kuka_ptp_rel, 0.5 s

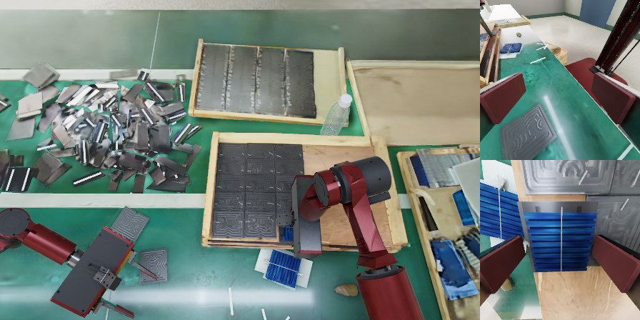R joints 153 -104 -96 -38 -1 101 -73, 565 -121 66, 0 0 -100, 100 -2 0, 77. L joints -121 -64 141 -62 75 -83 -71, 415 230 95, -42 -78 -47, -88 47 0, 79. Camera 404 8 804, 42 1 -91, 1 -100 -1

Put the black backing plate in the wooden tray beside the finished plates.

R: PTP_REL {A1 0.48, A2 0.15, A3 0.06, A4 -4.59, A5 0.11, A6 5.06, A7 -0.23}
R: GRIP(75.9)
L: GRIP(77.8)
